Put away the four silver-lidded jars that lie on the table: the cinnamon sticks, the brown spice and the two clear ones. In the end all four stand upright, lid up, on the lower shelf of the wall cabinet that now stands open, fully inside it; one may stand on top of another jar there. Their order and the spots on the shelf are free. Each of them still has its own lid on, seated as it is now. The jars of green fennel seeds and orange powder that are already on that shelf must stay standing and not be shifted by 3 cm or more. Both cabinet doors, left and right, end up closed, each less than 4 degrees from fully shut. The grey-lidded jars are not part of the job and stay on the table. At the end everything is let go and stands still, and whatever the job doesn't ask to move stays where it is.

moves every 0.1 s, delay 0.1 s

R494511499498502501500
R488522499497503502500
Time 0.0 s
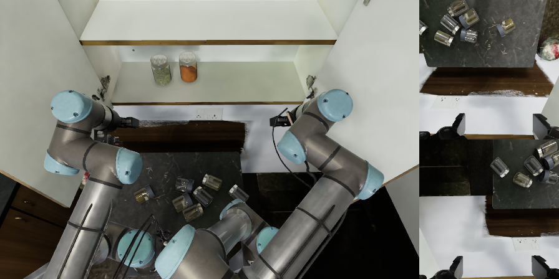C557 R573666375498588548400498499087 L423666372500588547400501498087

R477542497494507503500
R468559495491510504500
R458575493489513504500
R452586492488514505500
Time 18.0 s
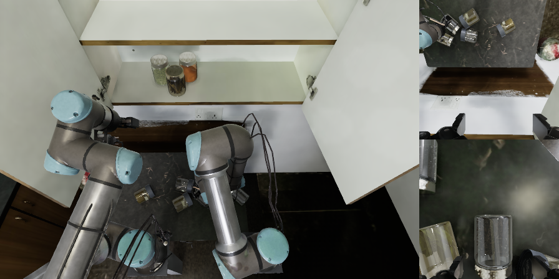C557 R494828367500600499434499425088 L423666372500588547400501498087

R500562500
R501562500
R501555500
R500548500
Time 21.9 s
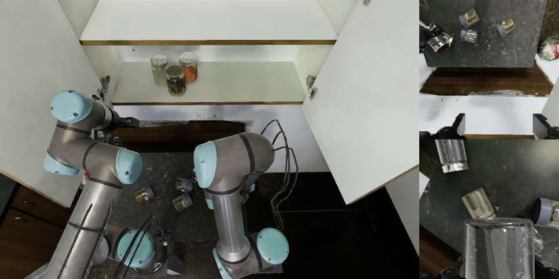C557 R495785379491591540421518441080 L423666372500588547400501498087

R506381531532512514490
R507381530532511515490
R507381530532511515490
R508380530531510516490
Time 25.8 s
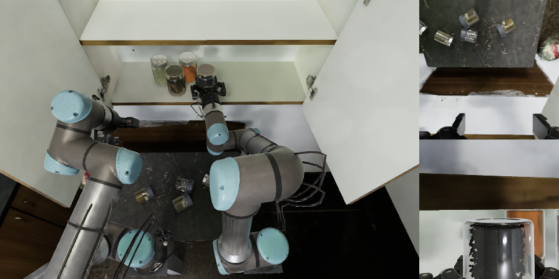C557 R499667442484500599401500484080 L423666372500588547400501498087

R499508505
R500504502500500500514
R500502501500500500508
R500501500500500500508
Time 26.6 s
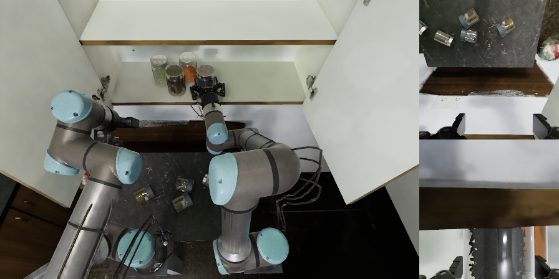C557 R498669443484500599401500484088 L423666372500588547400501498087

R502500488
R504499477
R508498453
R511496434
R514499415499500499500
R516502402
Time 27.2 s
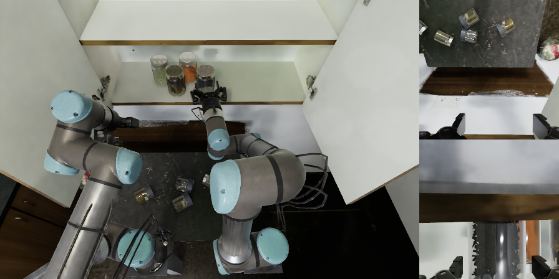C557 R500668434484500599401500484088 L423666372500588547400501498087

R515526405494500494500
R513549411489499489500
R509574428483498484500
R507593443478496480500
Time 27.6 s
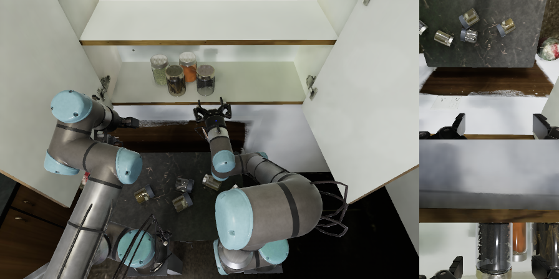C557 R503673412484504599401503484088 L423666372500588547400501498087

R504605458474495477500
R503612469472493476500
R503616477470492476500
R503618483470491476500
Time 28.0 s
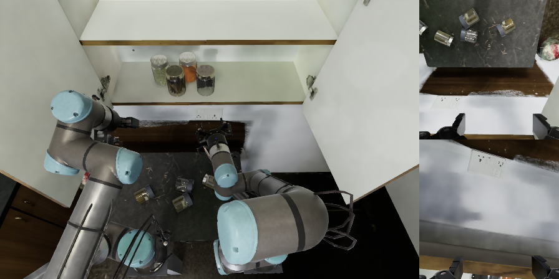C557 R505697401483527595404517478088 L423666372500588547400501498087

R503619486469490477500
R503620489469489477500
R503620491468488478500
R503620492468487479500
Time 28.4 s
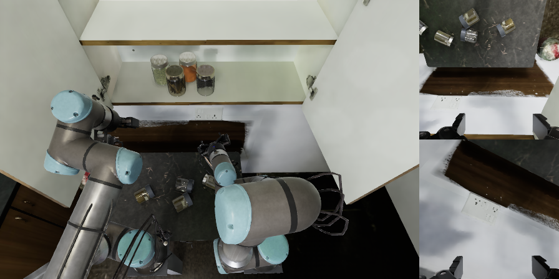C557 R505725398484553583411528465088 L423666372500588547400501498087

R503619493468485480500
R503619493468485481500
R504619494468484482500
R505619494468483483500
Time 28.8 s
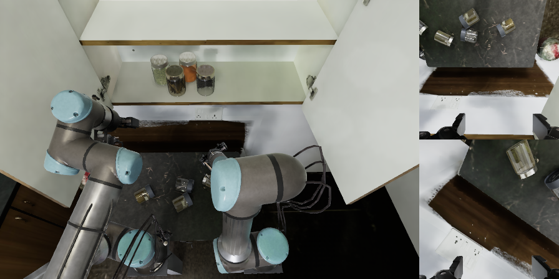C557 R506754396487576564421531447088 L423666372500588547400501498087

R505618494468483484500
R506618493468482485500
R506618493468482486500
R507618493468481487500
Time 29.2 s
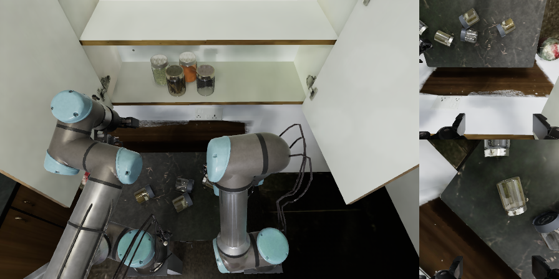C557 R507783395491591540434525429088 L423666372500588547400501498087

R507612493470481489500
R507607493471482490500
R506589494476485492500
R505574494480487494500
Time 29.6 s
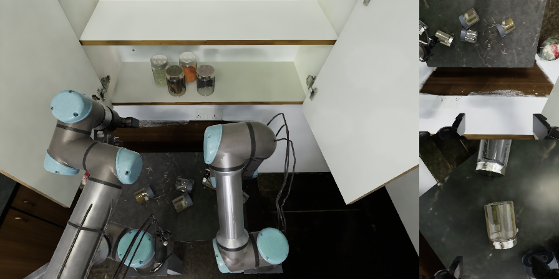C557 R508810394497599515447511416088 L423666372500588547400501498087

R503550495487491496500
R502531496492494498500
R501517497495497499500
R500508498498498499500
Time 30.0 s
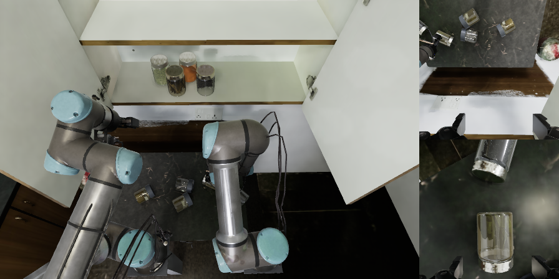C557 R510824393500600502455501411088 L423666372500588547400501498087

R500504499
R500502499
hold
hold
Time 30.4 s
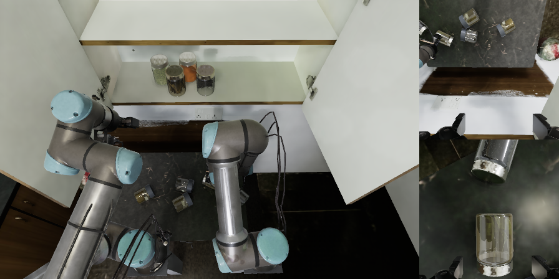C557 R510826393500600500456501410088 L423666372500588547400501498087

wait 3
R500511500
R500523500
R500542500
R500557500
R500562500
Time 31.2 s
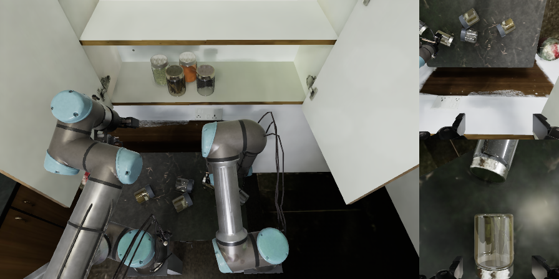C557 R510831392501600500456500410088 L423666372500588547400501498087

R500563500
R500556500
R500549500
R500539500
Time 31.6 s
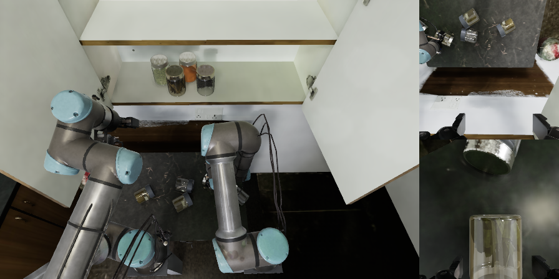C557 R510845392501600500456500410088 L423666372500588547400501498087

R500532500
R500522500
R500514501
R500508501
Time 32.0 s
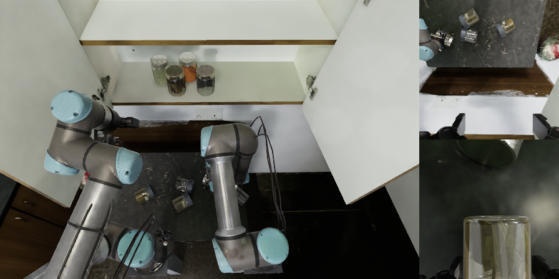C557 R510853392501600500456500410088 L423666372500588547400501498087

R500504501
hold
hold
hold
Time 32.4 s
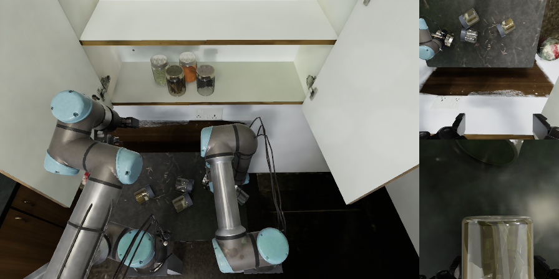C557 R510855392501600500456501410088 L423666372500588547400501498087

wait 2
R500499500500500500460
R500499500499500500460
R500488500499500500460
R500478500
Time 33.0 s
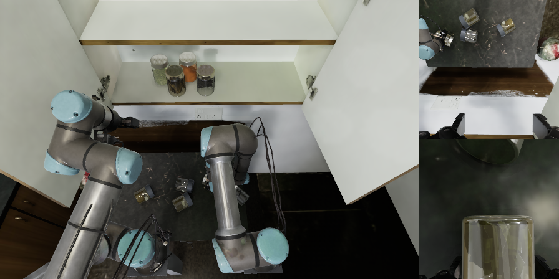C557 R510855392500600500456501410084 L423666372500588547400501498087

R500455500500500500460
R501437500500500500460
R502416501504503502460
R504401502508506503490
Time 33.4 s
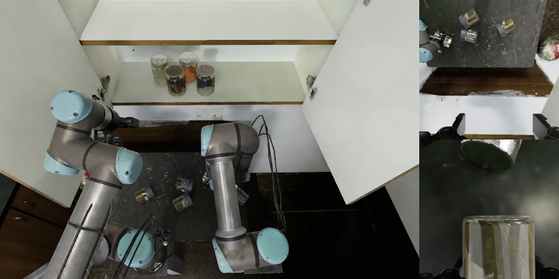C557 R509846393500600500456500410080 L423666372500588547400501498087

R505391503513510505490
R507385504516512506490
R508383505520515508490
R510381505522516509490
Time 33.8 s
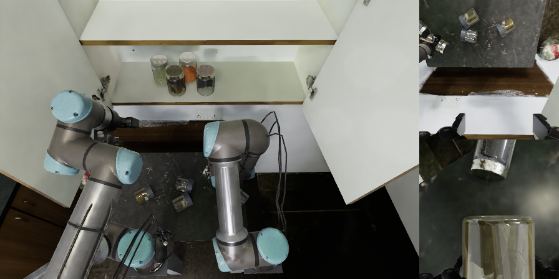C557 R510821394497600509450506414080 L423666372500588547400501498087

R511381505525517510490
R512380505526517511490
R513380506528518512490
R513380506529518513490
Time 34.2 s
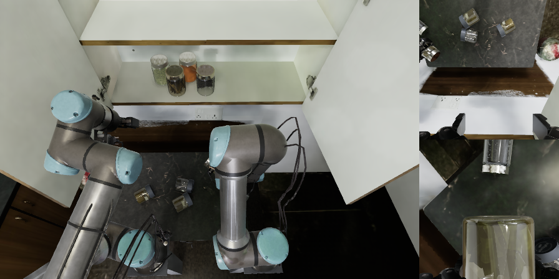C557 R513792395492595529438518424080 L423666372500588547400501498087

R514380506530518515490
R514380505530517515490
R515379505531517516490
R516379506531516517490
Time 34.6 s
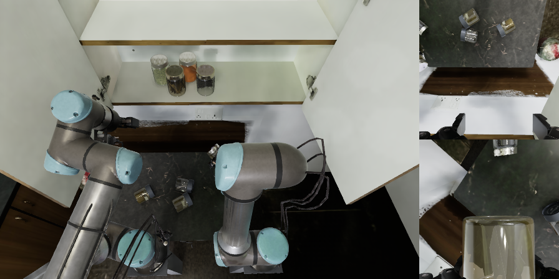C557 R516763398488584553425527440080 L423666372500588547400501498087

R517379506532515518490
R518379507532515519490
R519379507533514519490
R520380507533513520490
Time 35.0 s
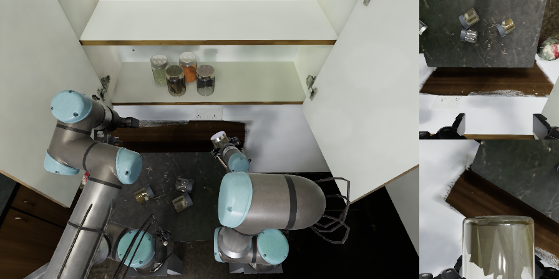C557 R520734400485565575414528458080 L423666372500588547400501498087

R521380509533512521490
R523380511532510521490
R524381515531508522490
R525381519530507522490
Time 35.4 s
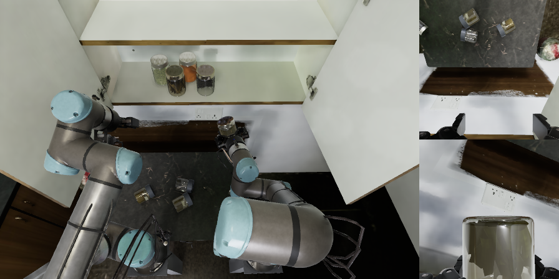C557 R525705402485539591406521475080 L423666372500588547400501498087

R525387522528505522490
R525392523526504521490
R521410520521502518490
R518425516517501515490
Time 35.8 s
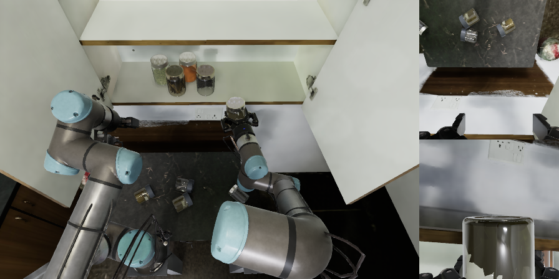C557 R531678408485514598402508484080 L423666372500588547400501498087

R512449510512500510490
R508468506507500506490
R504482503504500503490
R502491502
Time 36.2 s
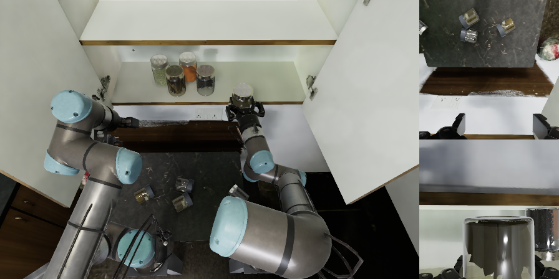C557 R534664411485501599401500485080 L423666372500588547400501498087

R501495501
R501497500
hold
hold
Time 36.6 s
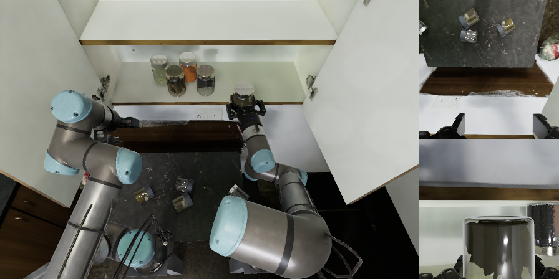C557 R535662411485500599401500485080 L423666372500588547400501498087

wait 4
R498501511
R496501523
R493503543
R489504559
R488506568
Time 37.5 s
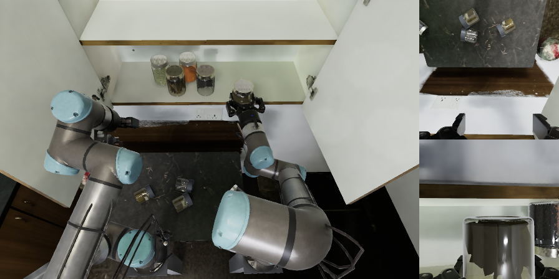C557 R534662416485500599401500485080 L423666372500588547400501498087

R487507573
R488508566
R489509559
R491511546
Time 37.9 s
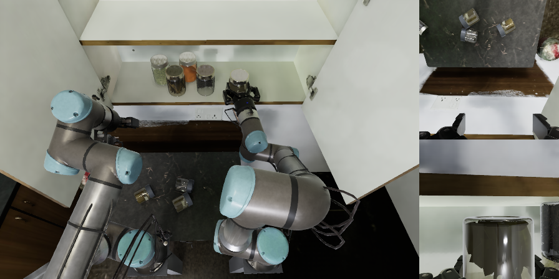C557 R532663432485500599401500485080 L423666372500588547400501498087

R493512536
R495513525
R496513517
R498511510
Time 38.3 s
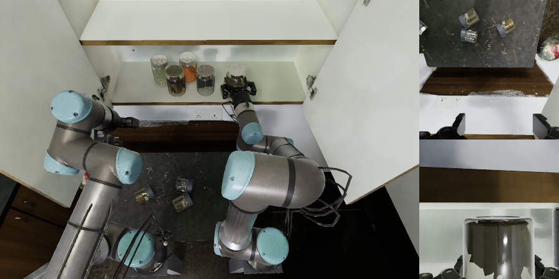C557 R530666442485500599401500485080 L423666372500588547400501498087

R498508506
R499505503500500500514
R499503502500500500508
R499502501500500500508
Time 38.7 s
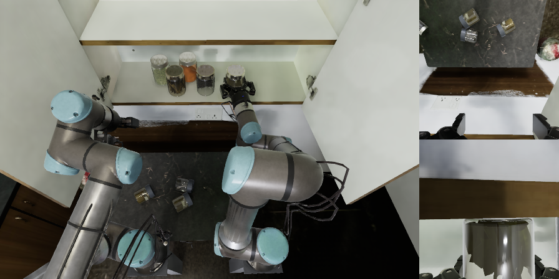C557 R530668444485500599401500485080 L423666372500588547400501498087

R499501501500500500508
R499501500500500500507
hold
hold
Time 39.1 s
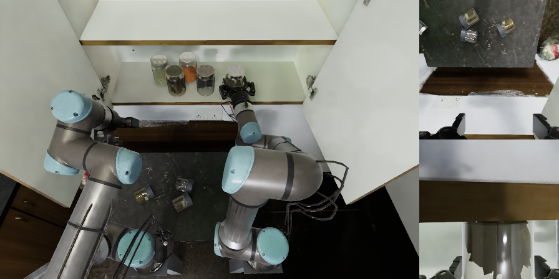C557 R530668444485500599401500485088 L423666372500588547400501498087

hold
R502499488 L498496489501503498460
R504498475 L497493477502505497460
R508497452 L494486456504510494460
R512495432 L492481437505513492490
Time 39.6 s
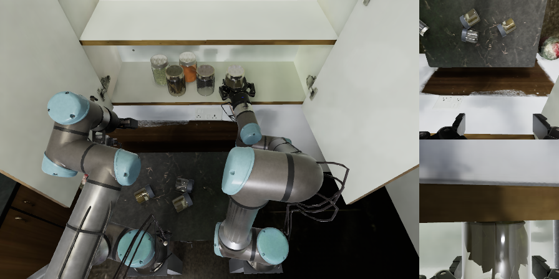C557 R530668441485500599401500485088 L423665370502588548400503500083

R515500413499500500500 L491475420507516492460
R516505401498500499500 L490472407509518492460
R516532407490501495500 L490470401509519494460
R515557418481502491500 L491470398509519496460
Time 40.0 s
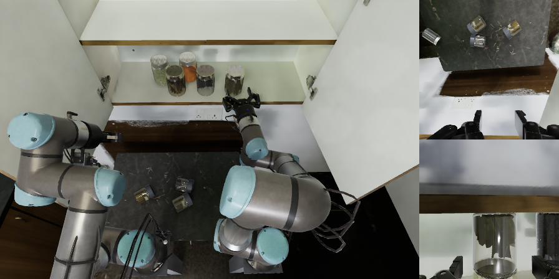C557 R533668423485501599401500485088 L420659352514585551401509513044

R513583439473502487500 L491471403508518499460
R512601456466501485500 L491471409507517501470
R511613470463499483500 L490473417506514504484
R511618478461497483500 L489475424506512506492
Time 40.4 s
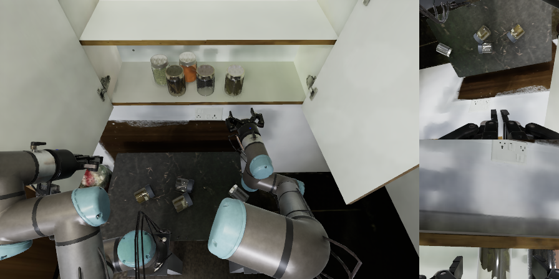C557 R537685407487521597401507486088 L417653329524581553405509528006

R511621481461495483500 L484477433506510509500
R511622482461494483500 L480478440505509511500
R510622481463492484500 L472479447505508511500
R511621479464491485500 L465480453505508512500
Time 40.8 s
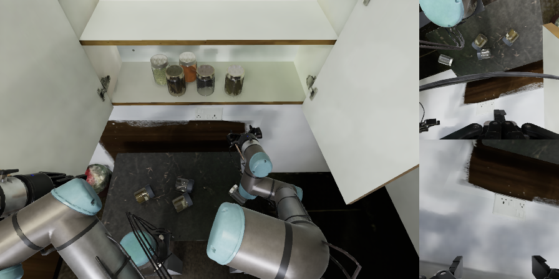C557 R540713402490553584403515479088 L413647311523581554407501537000

R511620477465490486500 L456481458506509511500
R511619475466489487500 L449481462508511510500
R512618472467488488500 L439481467512513509500
R512617470469487488500 L431480471516515508500
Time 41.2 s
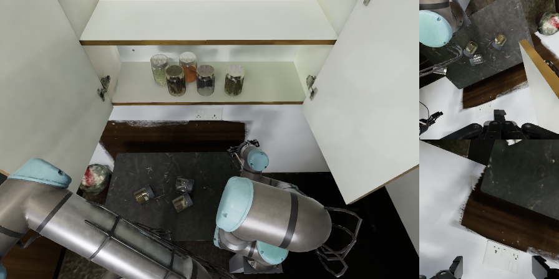C557 R542742397492576564408519467088 L403643301520580556411491544000

R513616468470486489500 L422478484524517507500
R513616466471486490500 L414476495530520506500
R514614464472485491500 L416473519538522505500
R514614463473485492500 L419471538544524505500
